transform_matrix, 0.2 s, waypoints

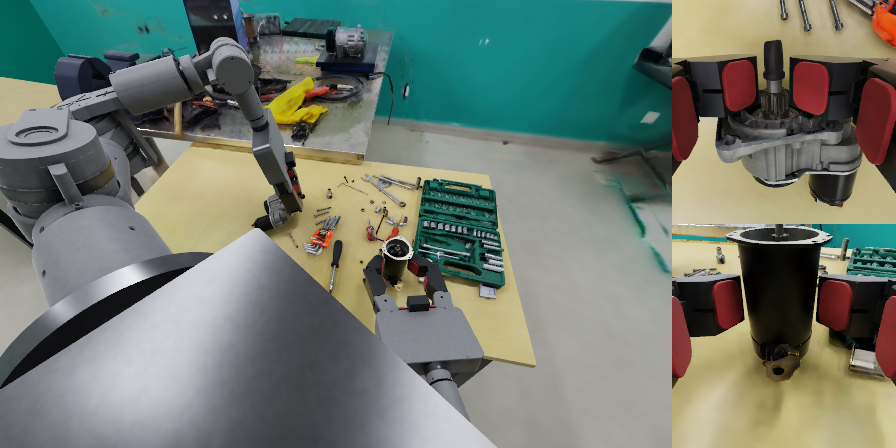R 529 240 67, 64 73 -25, 75 -66 0, 39. L 495 601 49, 20 -8 -98, -61 -79 -6, 3. Base. Head 46 48. Camera 118 44 690, 47 48 -75, 71 -70 0
right matrix: 0.169 0.749 0.641 0.529 0.184 -0.663 0.726 0.240 0.968 -0.005 -0.250 0.067; gripper: 0.039
left matrix: 0.763 -0.615 0.200 0.495 -0.612 -0.786 -0.081 0.601 0.207 -0.061 -0.977 0.049; gripper: 0.003
base: 0.000 0.000 0.000
head: 0.798 0.842

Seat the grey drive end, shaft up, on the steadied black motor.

right matrix: 0.168 0.748 0.642 0.528 0.184 -0.664 0.725 0.240 0.968 -0.004 -0.249 0.067; gripper: 0.029
left matrix: 0.758 -0.621 0.200 0.496 -0.620 -0.781 -0.077 0.602 0.204 -0.066 -0.977 0.044; gripper: 0.048
